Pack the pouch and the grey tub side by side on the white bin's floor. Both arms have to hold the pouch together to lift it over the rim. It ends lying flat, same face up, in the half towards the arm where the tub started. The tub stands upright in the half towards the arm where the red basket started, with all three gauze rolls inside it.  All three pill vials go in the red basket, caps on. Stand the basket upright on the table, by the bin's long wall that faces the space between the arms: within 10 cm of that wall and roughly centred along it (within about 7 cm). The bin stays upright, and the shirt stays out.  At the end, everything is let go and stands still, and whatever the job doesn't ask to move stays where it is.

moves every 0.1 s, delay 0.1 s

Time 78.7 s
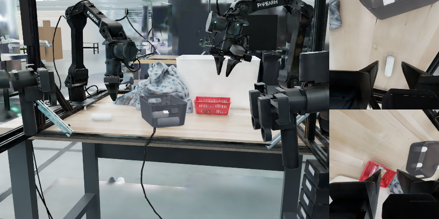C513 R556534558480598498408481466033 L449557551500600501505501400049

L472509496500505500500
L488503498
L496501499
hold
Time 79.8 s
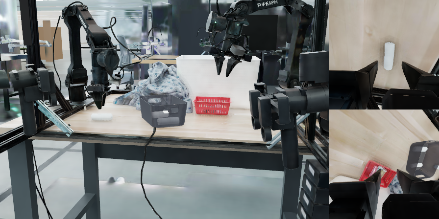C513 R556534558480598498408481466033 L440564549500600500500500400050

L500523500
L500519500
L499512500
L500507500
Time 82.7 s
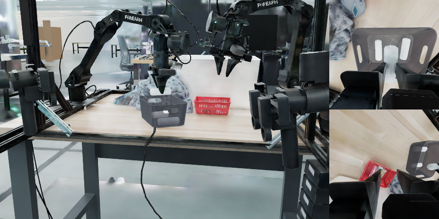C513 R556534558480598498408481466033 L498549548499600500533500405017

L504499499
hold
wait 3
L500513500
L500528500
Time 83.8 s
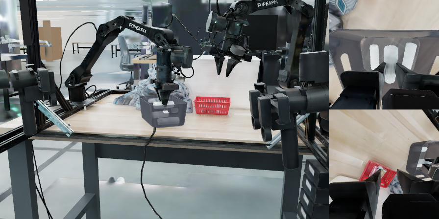C513 R556534558480598498408481466033 L498563548499600500533500406017

L501520500
L501513500
L501505499500500499520
L500502499500500500520
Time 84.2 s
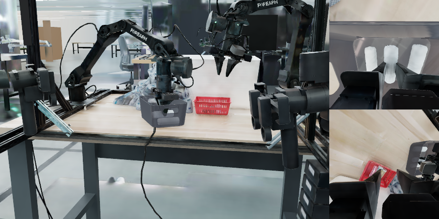C513 R556534558480598498408481466033 L498571548500600500533500406018

L500500500500500500516
hold
hold
hold
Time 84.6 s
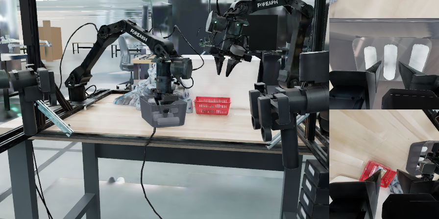C513 R556534558480598498408481466033 L498571548499600500533501406035

hold
L500490500
L500479500
R492502499 L491465505499500498510
R484505498500500499500 L482455511498500496510
R466510495500500497500 L465459521497500495521
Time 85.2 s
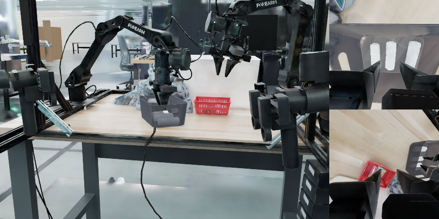C513 R554535558480598498408481466033 L496561549501600499533499406041

R452514493500500496500 L451467529496500494516
R443517492500500496500 L446471533496500494519
R440518491500500496500 L446470532496500494512
R442518491500500496500 L447471530497500494514
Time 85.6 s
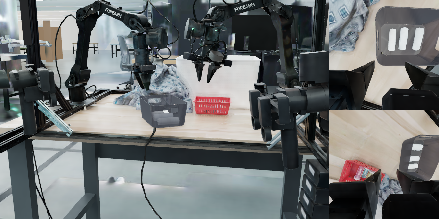C513 R534541555485599499407486466033 L477546560510599494533491406066

R445517491499499497500 L448471530497500494508
R460512495 L462479522498500495507
R474507497500500498500 L475486515498500497500
R489503498 L489494507
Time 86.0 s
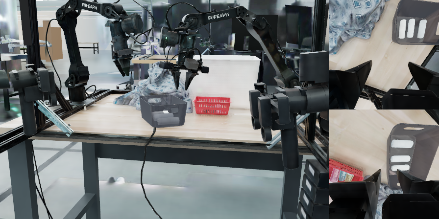C513 R515547552489599498407489465033 L459536570517598490532485406078

R497501499 L496498503
hold
hold
hold
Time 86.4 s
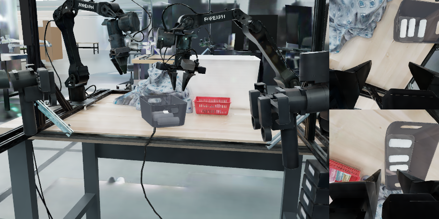C513 R514547552491600498407490465033 L457535572518598490532484407079

hold
R500510499
R500519498
R500525497
R500525497500501500500
R500523499
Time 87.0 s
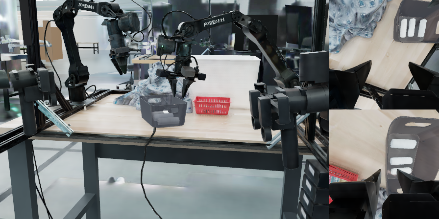C513 R514555551491600498407490466033 L457535572518598490532484406079

R499520500
R500513500
R500507500
R500503500500500500467
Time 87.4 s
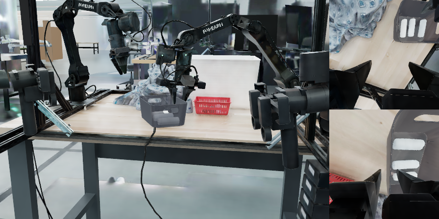C513 R514562550491600498406490466033 L457535572518598490532484407079

R501503500500500500467
R500501500500500500480
hold
hold
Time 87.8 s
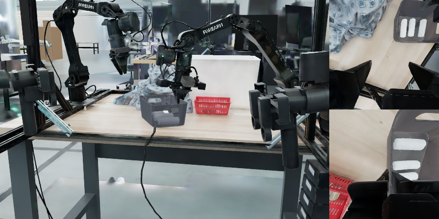C513 R514562550491600498406490466003 L457535572518598490532484407079

hold
R500491500
R501481500
R504460507501502502497
R507444514501504505497
R512440527502507508497
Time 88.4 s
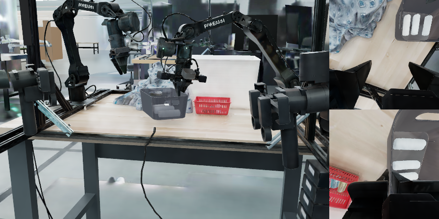C513 R515552552490599499406490467003 L457535572518598490532484407079

R517443536503508511497
R519446540503508511497
R520445541504508511497
R520444540504508511497
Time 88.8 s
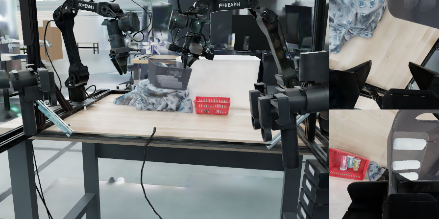C513 R520529566476597505405478477003 L457535572518598490532484407079

R520445540503508511497
R520445541503508512497
R521446543504508512497
R523454548504508511497
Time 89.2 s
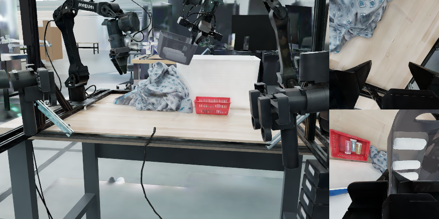C513 R528508583462592512408463487003 L457535572518598490532484407079

R526462552504508510497
R529478558502509504497
R531490560500509497497
R531505561499508494497
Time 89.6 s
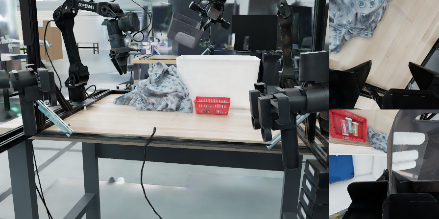C513 R538495605456587521411455496003 L457535572518598490532484407079

R530513560499507494497
R529517558498507494497
R528516557499507495497
R521512541499505496497
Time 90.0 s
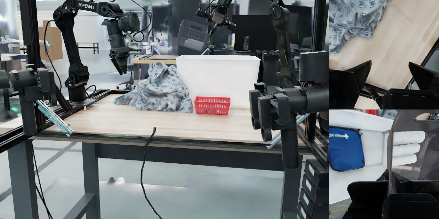C513 R550500629466591523407463507003 L457535572518598490532484407079

R513507527500504498497
R505502512
R502500503
hold
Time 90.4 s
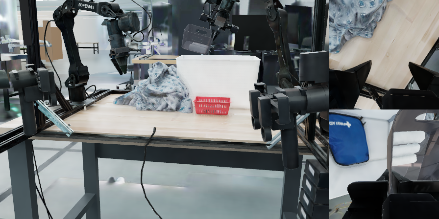C513 R554503639469592524407466512003 L457535572518598490532484407079

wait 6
R500504500498500498497
R500508500496499496497
R500518500495500495497
R500525501495500495497
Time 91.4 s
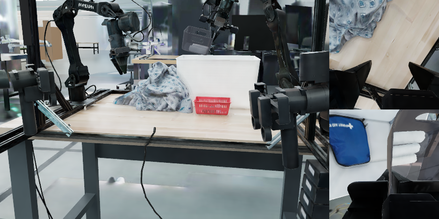C513 R554505639472594521406469512003 L457534572518598490532484407079

R499534501495500495497
R499537500496500495497
R500543500496500495497
R501545501496500495497
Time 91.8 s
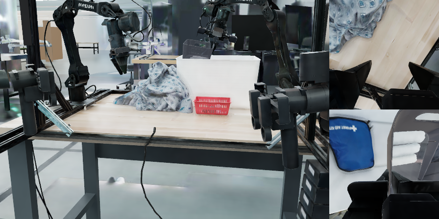C513 R555518638479597514404477514003 L457534572518598490532484407079

R500548501496500496497
R499548501496500496497
R500549501495500495497
R500547500495500495497
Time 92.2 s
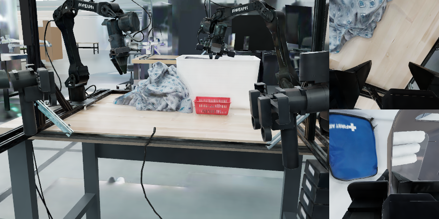C513 R555537638484598509403483515003 L457534572518598490532484407079

R500543500495500495497
R500541501496500495497
R500534501498500497497
R500530501
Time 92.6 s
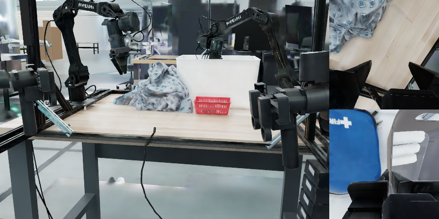C513 R555554638491600503402491515003 L457534572518598490532484407079

R500521500
R500514500
R500506500500501500523
R500503500499501500523
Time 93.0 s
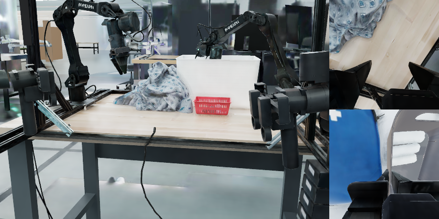C513 R555561638491600503402491515006 L457534572518598490532484407079

R500501499499500500518
R500501500
hold
R501502500
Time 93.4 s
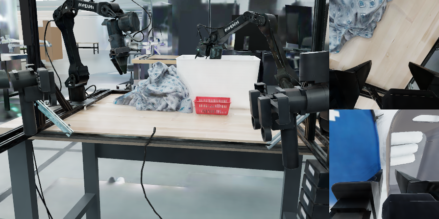C513 R555561638491600503402491516026 L457534572518598490532484407079

hold
R501490498
R503479498
R506456496502500501509
R509439494503500502509
R515430490506500504532
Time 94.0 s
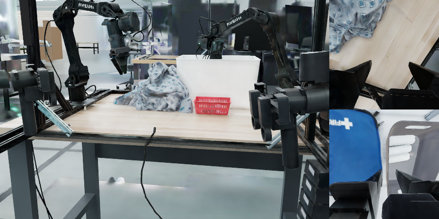C513 R556550637490599504402490516031 L457534572518598490532484407079

R520431488509500506527
R521433488510501507530
R521434487510501507516
R516451490507500505514
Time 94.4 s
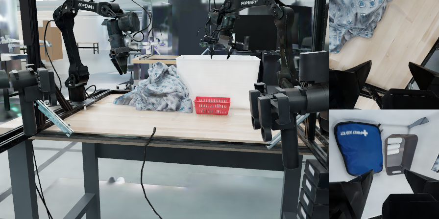C513 R563522633482597515403480515070 L457534572518598490532484407079

R511467494505500503506
R505485498
R502495499
hold
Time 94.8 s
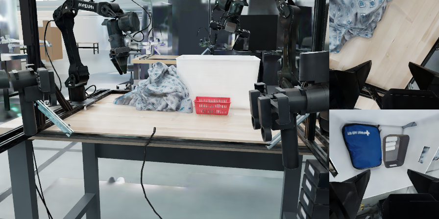C513 R567510631478595521404475514079 L457534572518598490532484407079

hold
hold
hold
hold
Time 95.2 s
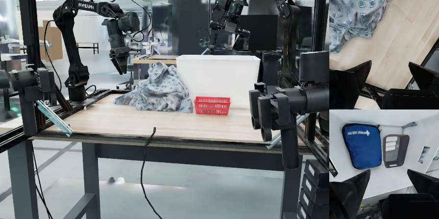C513 R567510631478595521404475514079 L457534572518598490532484407079

hold
hold
hold
hold
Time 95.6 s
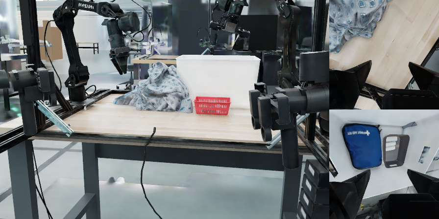C513 R567510631478595521404475514079 L457534572518598490532484407079

hold
hold
hold
hold
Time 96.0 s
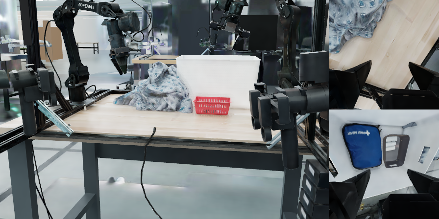C513 R567510631478595521404475514079 L457534572518598490532484407079

done
